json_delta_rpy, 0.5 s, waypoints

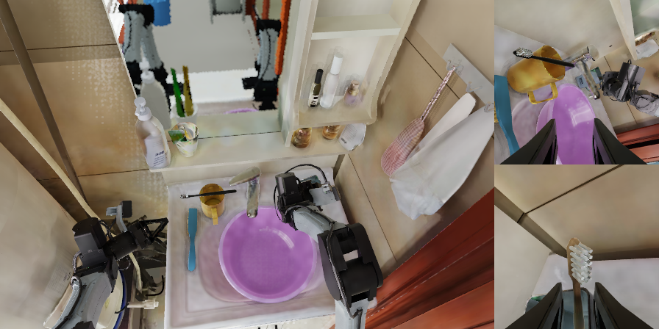R 484 -321 119, 49 -80 -36, -81 -25 -54, 27. L 390 182 197, 57 -79 -22, -35 -47 81, 31. Camera -26 2 958, 61 -8 -79, -13 -99 0

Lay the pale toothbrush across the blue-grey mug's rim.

{"right": {"position": {"x": -1.7, "y": -5.4, "z": 6.1}, "rotation": {"roll": 0.5, "pitch": 0.2, "yaw": -0.4}, "grip": 0.26}, "left": {"position": {"x": -0.5, "y": 0.1, "z": -0.6}}}
